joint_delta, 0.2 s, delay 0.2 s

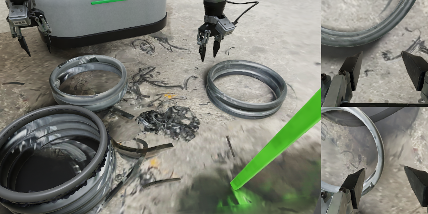R joints -42 18 -40 119 118 -23 55, 237 -290 173, 6 -1 -100, -10 -100 0, 55. L joints -6 -43 91 -93 -137 11 -43, 376 237 107, 10 1 -99, 14 -99 1, 54. Camera 946 -231 530, -65 32 -68, 43 90 2

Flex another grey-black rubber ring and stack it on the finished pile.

R498520495470473475480501 L574385464418522347374501
